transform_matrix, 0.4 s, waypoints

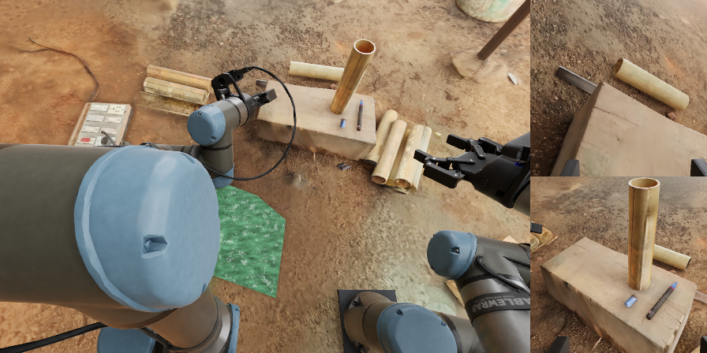R 371 -345 374, 79 38 -48, 43 -90 0, 88. L 619 33 245, 77 -36 -53, -4 -85 52, 77. Camera 91 17 818, 41 0 -91, 1 -100 0
right matrix: 0.435 0.431 0.791 0.371 0.207 -0.903 0.378 -0.345 0.876 0.000 -0.482 0.374; gripper: 0.088
left matrix: 0.637 -0.039 0.770 0.619 0.380 -0.853 -0.358 0.033 0.671 0.521 -0.528 0.245; gripper: 0.077

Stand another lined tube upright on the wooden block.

left matrix: 0.656 0.318 0.684 0.666 0.656 -0.688 -0.310 0.188 0.373 0.652 -0.660 0.223; gripper: 0.075
